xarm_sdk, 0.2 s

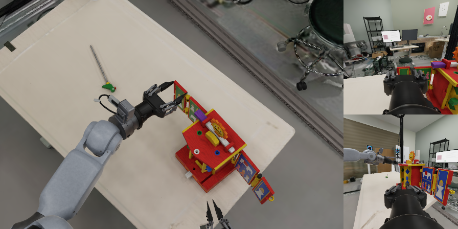R 377 127 123, 47 88 -9, 88 -47 0, 16. L 538 438 185, 97 0 -25, 0 -100 -1, 53. Camera 106 -6 1335, 28 31 -91, 74 -67 0
right.set_servo_cartesian([376.6, 127.3, 122.8, 178.6, -84.8, 63.3])
right.set_gripper_position(154)
left.set_servo_cartesian([538.1, 437.6, 185.0, -178.5, -75.6, -1.7])
left.set_gripper_position(502)

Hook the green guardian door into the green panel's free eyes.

right.set_gripper_position(145)
left.set_servo_cartesian([537.9, 437.6, 179.7, -178.1, -75.5, -2.1])
left.set_gripper_position(355)
